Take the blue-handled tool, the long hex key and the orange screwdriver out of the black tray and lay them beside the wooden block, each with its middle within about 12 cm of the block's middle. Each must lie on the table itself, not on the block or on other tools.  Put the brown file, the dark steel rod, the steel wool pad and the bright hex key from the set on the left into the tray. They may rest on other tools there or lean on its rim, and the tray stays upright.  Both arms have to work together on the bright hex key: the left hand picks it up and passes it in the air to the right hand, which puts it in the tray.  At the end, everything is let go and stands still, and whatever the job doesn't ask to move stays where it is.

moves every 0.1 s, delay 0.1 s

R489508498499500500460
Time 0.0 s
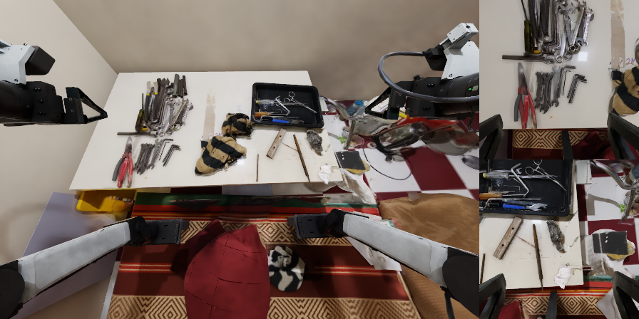C568 R591565309499586550600501501098 L407566306499588547600500502098

R479516496497500500460
R461529492495502500460
R451536489493504500466
R445542486490507500478
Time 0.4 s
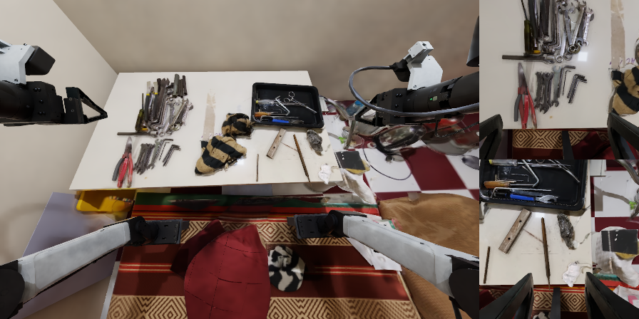C568 R580573307495589545600502506040 L407566306499588547600500502098

R446545487489511500494
R446546489488513500500
R445548490486514500500
R443550491485513499500
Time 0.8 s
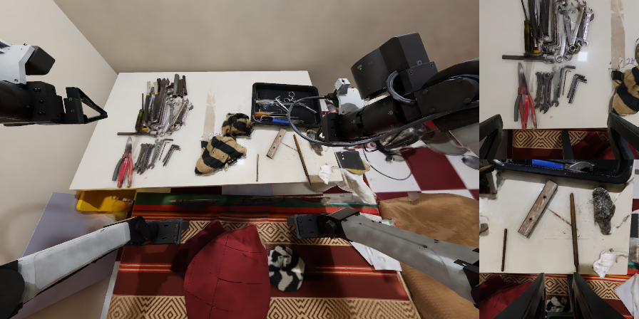C568 R558588302495595531600503507026 L407566306499588547600500502098

R441550490486513499500
R440550489486512500500
R440549488486511500500
R444553488486510501500
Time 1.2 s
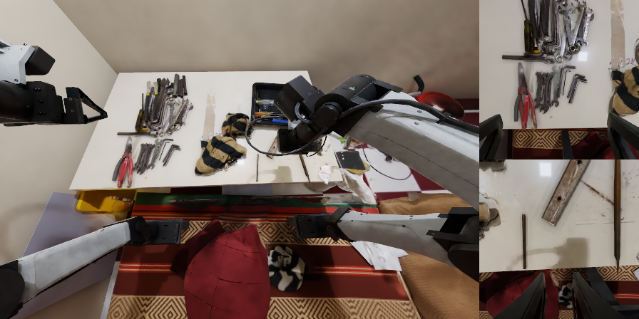C568 R537606299499599515600500501026 L407566306499588547600500502098

R447555489487509502500
R464549492490508502500
R481544493492506501500
R494526494495504501500
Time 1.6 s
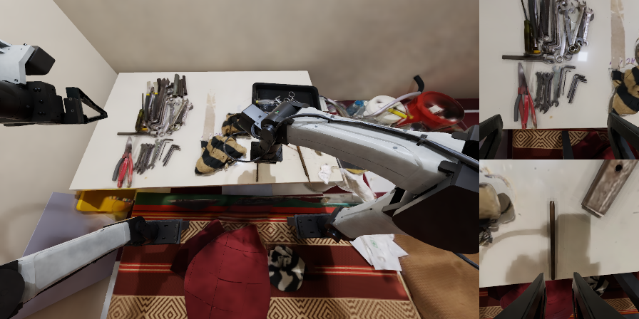C568 R522624297500600503600500494026 L407566306499588547600500502098

R498513494496502500500
R498504496
R497503498
R498503498
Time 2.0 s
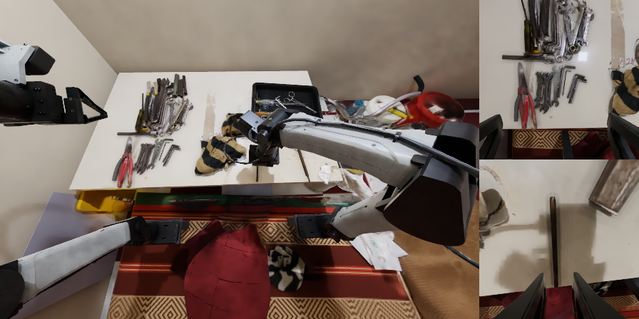C568 R521629296500600501600500492026 L407566306499588547600500502098

R498503498
R498502498
R498501499
hold
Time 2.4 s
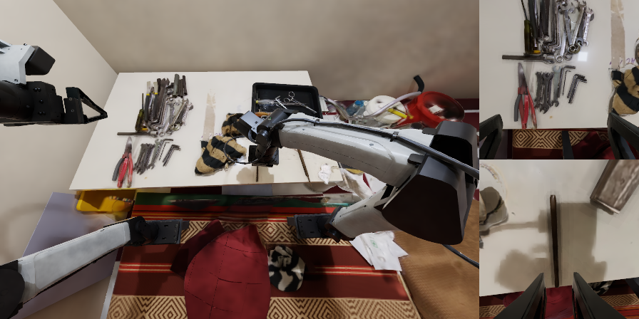C568 R521629296500600500600500492026 L407566306499588547600500502098

hold
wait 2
R500510501
R499521502501498500500
R502529499
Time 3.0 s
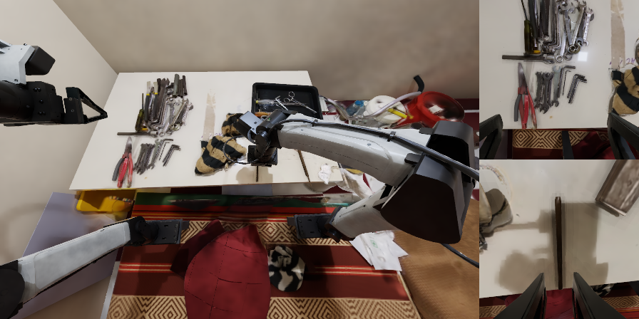C568 R520630296499600500600501492026 L407566306499588547600500502098

R505531497498498498500
R505524497
R505519497
R505511498
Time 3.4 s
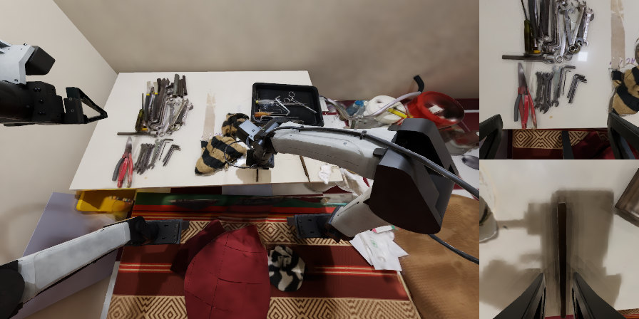C568 R520639296498600501600502492026 L407566306499588547600500502098

R504506498
R503503499
R503503500
R503503500
R502503500
R502503500
R502503500
R502503500499499499474
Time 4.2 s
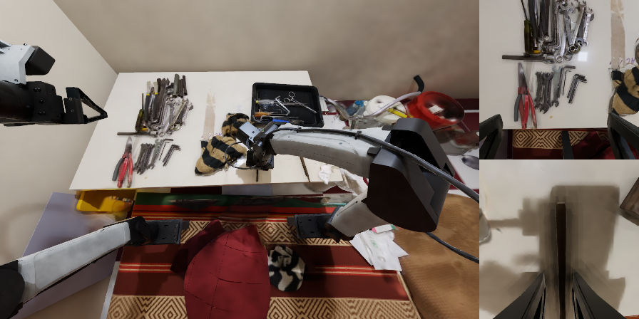C568 R520641296498600500600502492026 L407566306499588547600500502098

R502503500499499499474
R503503500499499499492
R503503500499499499495
R502503499499498499495
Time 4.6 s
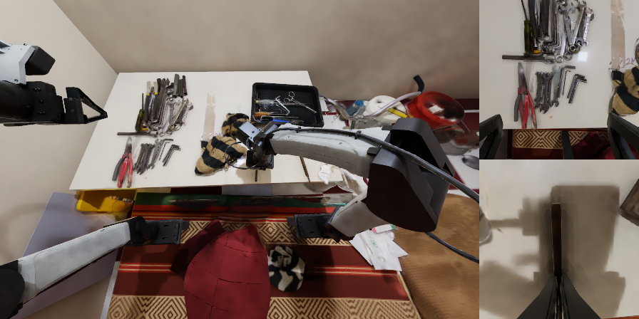C568 R520641296498600500600502492006 L407566306499588547600500502098

R502503499499498499495
R502503499
R502503499
R502502499
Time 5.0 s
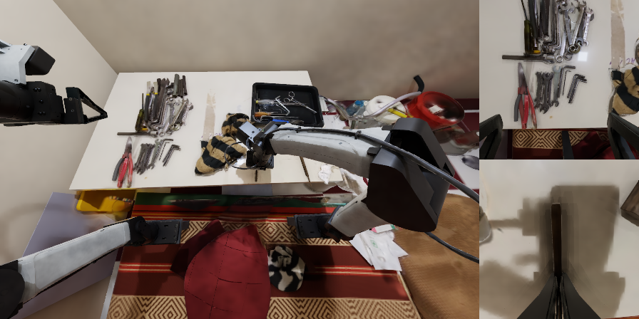C568 R520641296498600500600502493006 L407566306499588547600500502098

R502503499
R502503499
R502503499
R502502499
R502502499
R497481504502499501495
R491459509504499504495
R489439512505500505495
R487426514507500507495
R499428519507499507495
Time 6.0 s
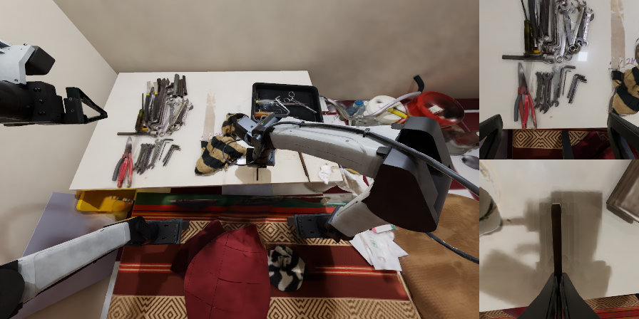C568 R520633296501600498600498493006 L407566306499588547600500502098

R511436526507497506495
R532459541505493503495
R547477554505489501495
R557489560504483498495
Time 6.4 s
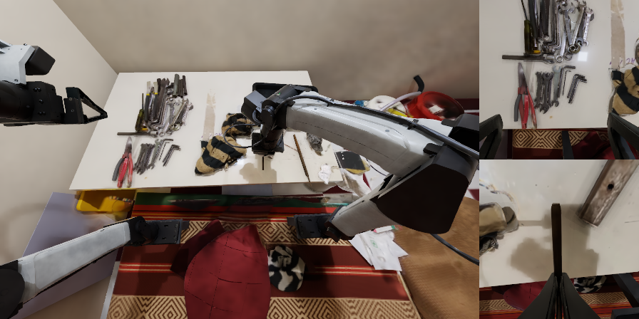C568 R525619305499600499600501495006 L407566306499588547600500502098

R560496560503478496495
R559497561503474494495
R558493564505473494495
R557489566506472495495
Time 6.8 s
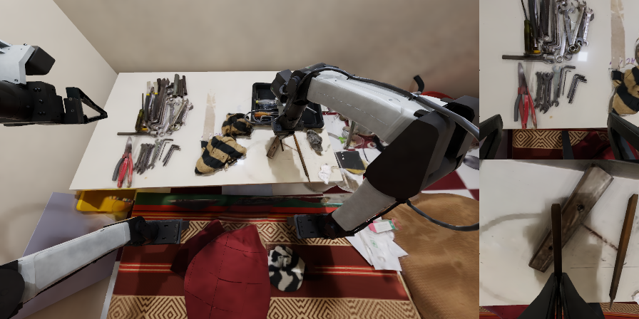C568 R543620321501600498600499507006 L407566306499588547600500502098

R559488566505472494495
R560488565505473494495
R559489565506474493495
R558491563509476493495
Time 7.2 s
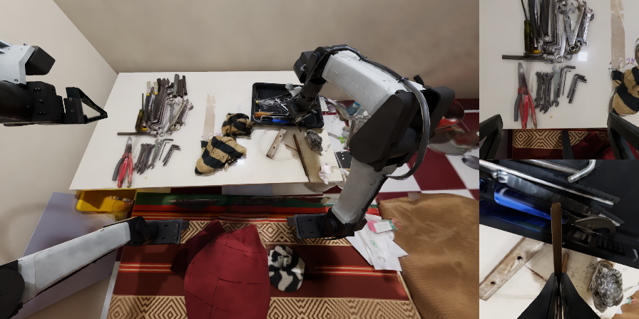C568 R563621346505600501595495532006 L407566306499588547600500502098

R556494561511478493495
R542509543508484494495
R529524527504489495495
R515531512498494496495
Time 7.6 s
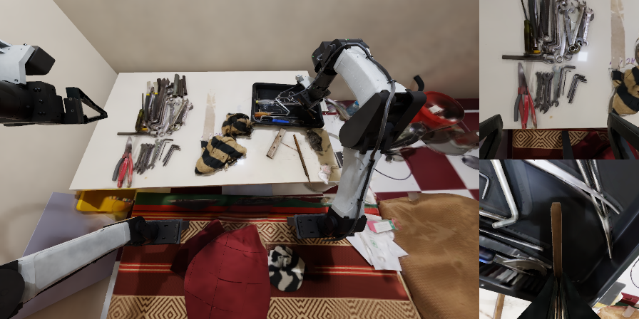C568 R580625364508599510588488547006 L407566306499588547600500502098

R508533502494497497495
R505525500495499498495
R504512503
R504496506
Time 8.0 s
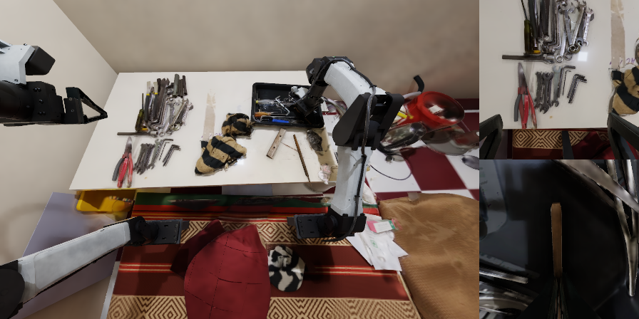C568 R582638364509600503586491551006 L407566306499588547600500502098

R503496504
R503496502
R503496502
R504496502
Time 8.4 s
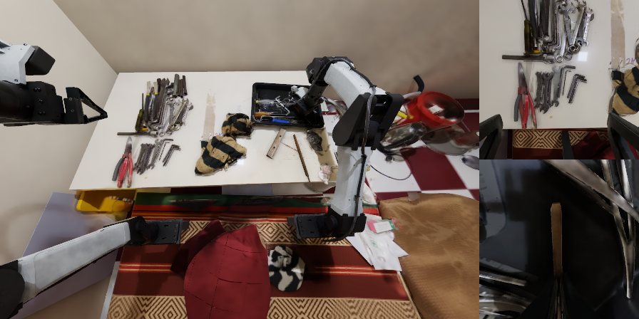C568 R582638365509600504585491551006 L407566306499588547600500502098

R504496501
R503496501500500498515
R502496501500500499515
R502496502501500499511
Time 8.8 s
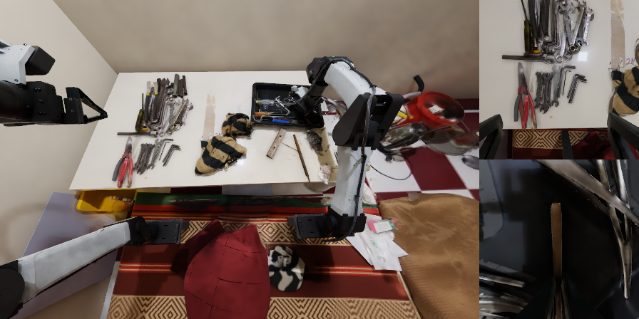C568 R582638365509599505585489551014 L407566306499588547600500502098

R501498502
R500498501
R500498500
R500498501
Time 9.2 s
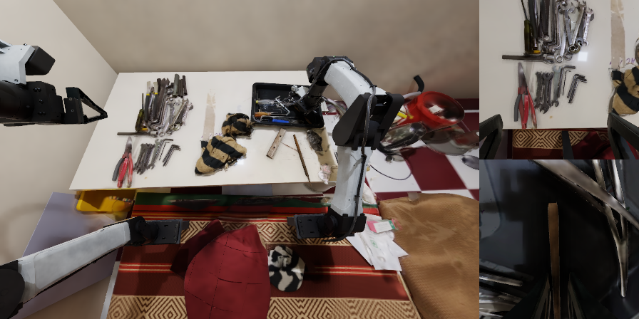C568 R582637365510599505585489551019 L407566306499588547600500502098

R500498501
R499498501
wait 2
R500487503502500500500
R500476506504500500500
R499466507505485502500
R497463504504469503500
R490469497501456504500
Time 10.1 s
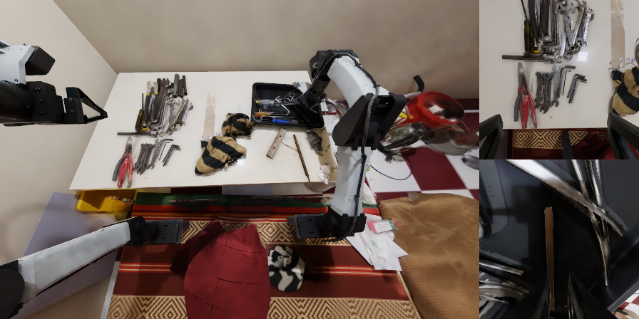C568 R582632366510599507582488557019 L407566306499588547600500502098

R484468497502450506500
R476471493501446508500
R471478488499444509500
R465485485499446509492
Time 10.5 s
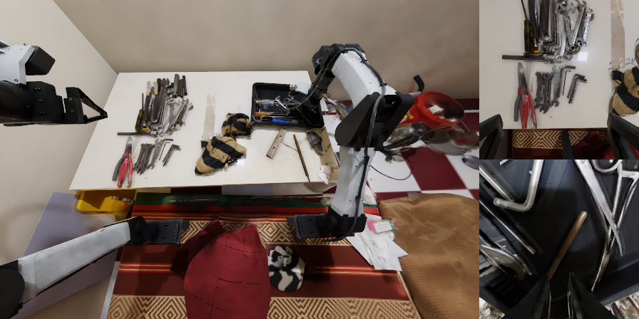C568 R580628365503600507547492588019 L407566306499588547600500502098

R461488483501449509492
R467488486502464507500
R477486492503478506500
R488486497503489505500
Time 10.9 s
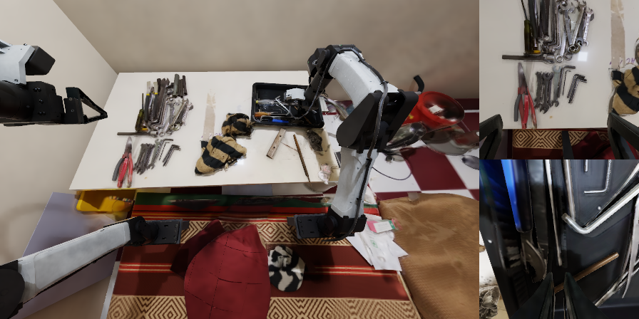C568 R573628360496600503506498600012 L407566306499588547600500502098

R492488498503495504500
R493489498502497504500
R494489498502499504500
R495489499502499504500
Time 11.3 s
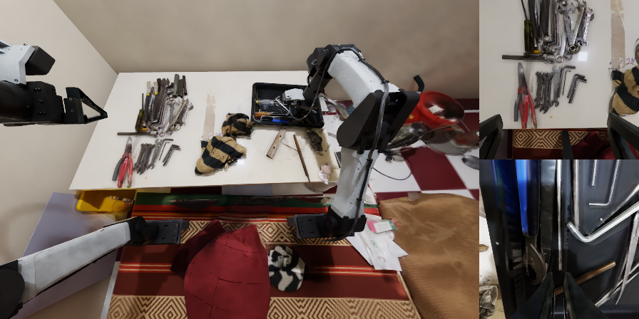C568 R571627360495600503499497600012 L407566306499588547600500502098

R496492498
R498497499
hold
R500503500
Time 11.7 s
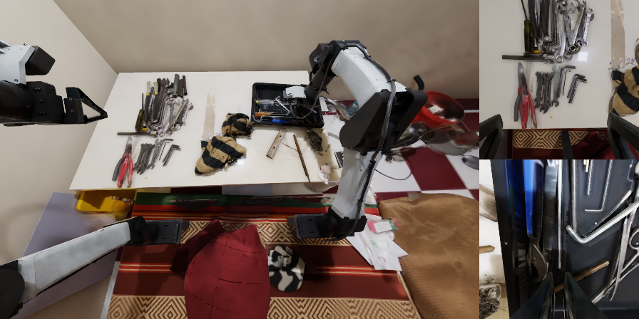C568 R570624360491599505498495600012 L407566306499588547600500502098

R500503500
R501503500
hold
hold
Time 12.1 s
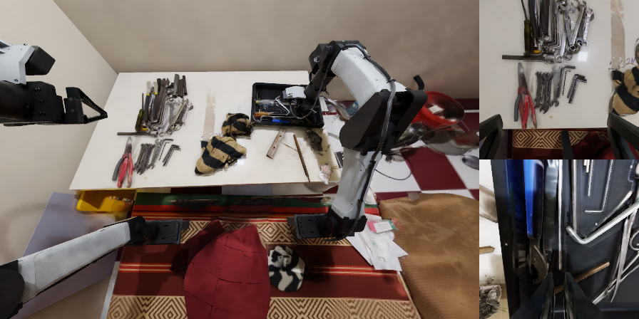C568 R570624360491599505498495600012 L407566306499588547600500502098

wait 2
R505510500
R511518500500501499500
R512523499
R514522500
R510519502
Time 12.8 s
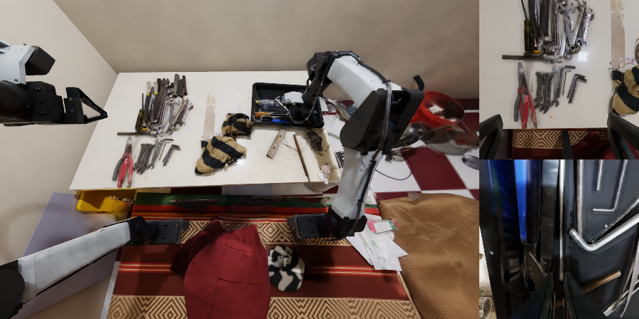C568 R571631360491599505498495600012 L407566306499588547600500502098

R506519502
R503517500
R502516499
R502511499
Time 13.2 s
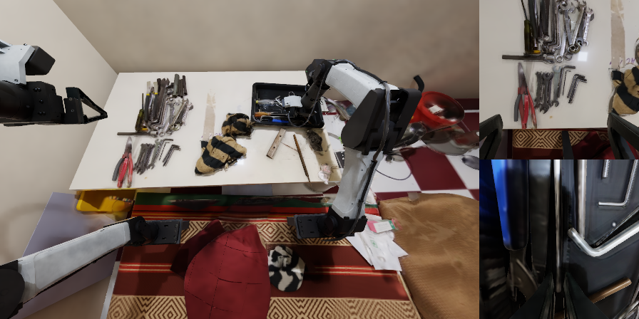C568 R572637361491599506499494600012 L407566306499588547600500502098

R502507500
R502506501
R502506501
R502506502
R502506502
R502506502
R502506502
R502506502499501500488
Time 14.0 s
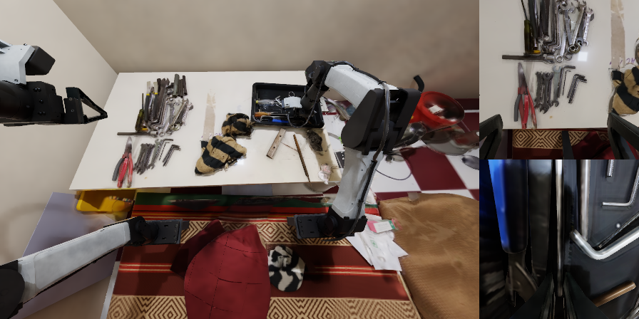C568 R572638361491599506499494600012 L407566306499588547600500502098

R502506502499501500488
R502506501
R502505500
R502505499
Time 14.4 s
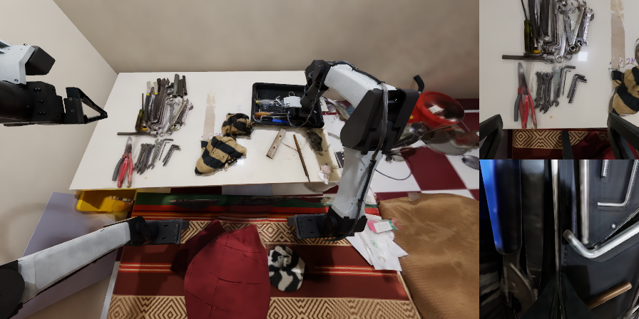C568 R572638362491599507499493600003 L407566306499588547600500502098

R502505499
R502505499
R502505498
R502505498
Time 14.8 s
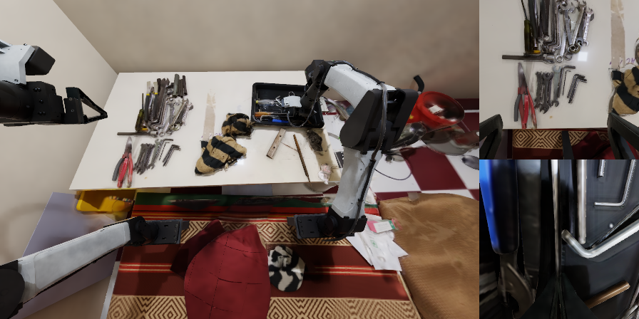C568 R572638362491599507499493600003 L407566306499588547600500502098

R501505498
R501505498
R501505498
R501505498
R501482502501500500497
R501460507504500500497
R499439507507500500497
R494423508510500500497
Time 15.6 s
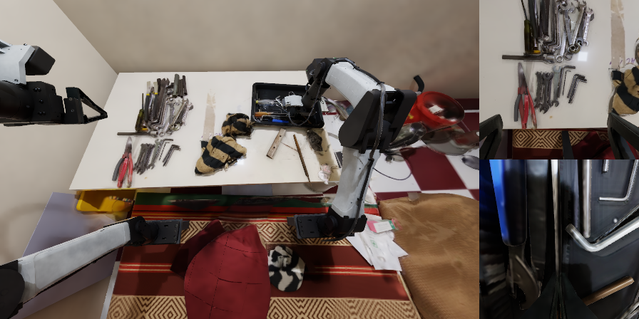C568 R573634361491600504500496600003 L407566306499588547600500502098

R477437484507515500497
R461454464504530501497
R451471445499545502497
R447475443498553502497
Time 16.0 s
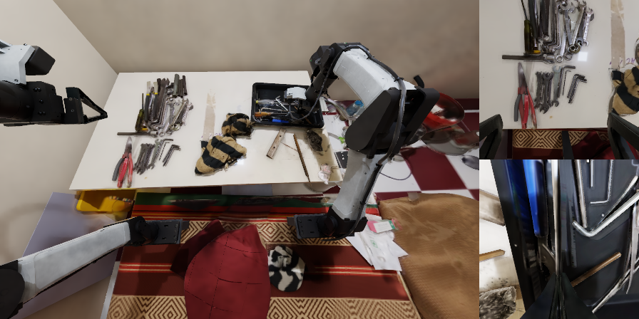C568 R570624357492600505511496599003 L407566306499588547600500502098

R454479446498559502497
R461483449498563501497
R464482453500565500497
R463479456501565499497
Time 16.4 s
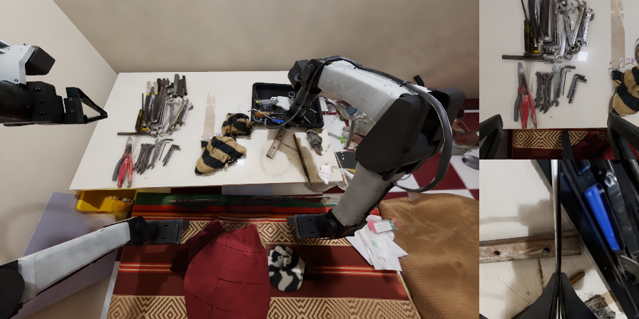C568 R551624335494600498563505578003 L407566306499588547600500502098

R462477458503565499497
R462477458504566499497
R462479455505566499497
R461480454505567499497
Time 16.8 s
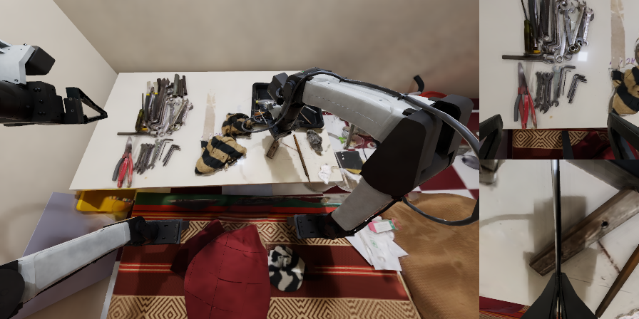C568 R539623322497600496593504536003 L407566306499588547600500502098

R458484450506566499497
R455488447506566499497
R466506459506550499497
R479522474507535501497
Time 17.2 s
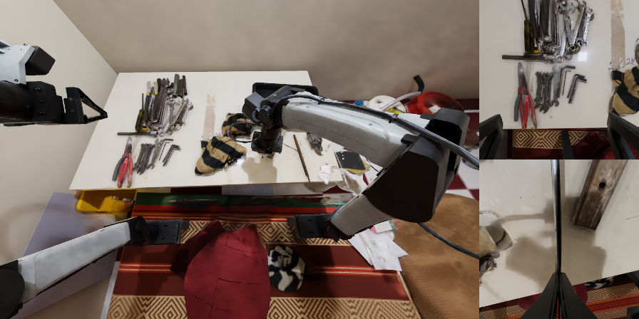C568 R522624303501600496596498472003 L407566306499588547600500502098

R494530488506521500497
R502532494504512499497
R503523499504506499497
R504517498503502498497
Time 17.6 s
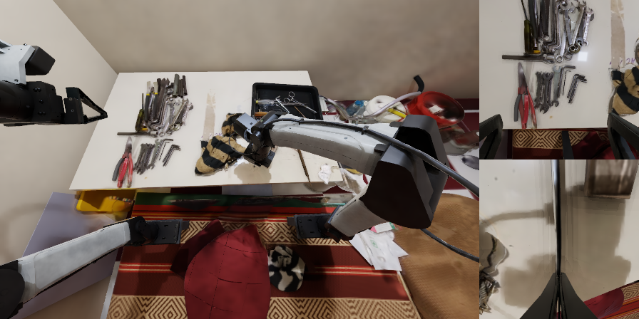C568 R518635299499600499588500452003 L407566306499588547600500502098

R502505499504501499497
R501499499504501500497
R501498497
R501497496
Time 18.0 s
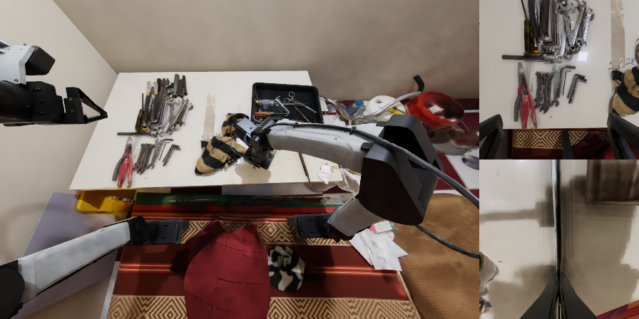C568 R519640299501600501587500450003 L407566306499588547600500502098

R500496496
R500496496
R500495496501500500517
R499495497501500501517
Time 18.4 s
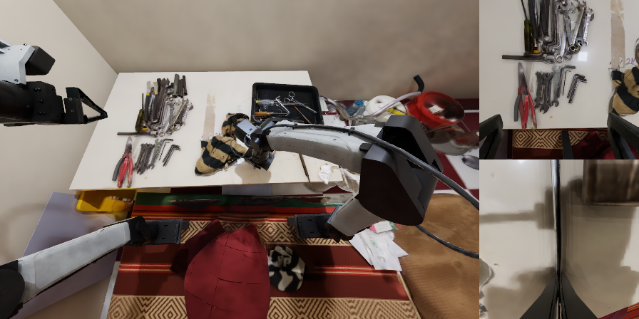C568 R520641299502600501587499450005 L407566306499588547600500502098

R497494499501499502511
R496494500
R496494501
R498495502
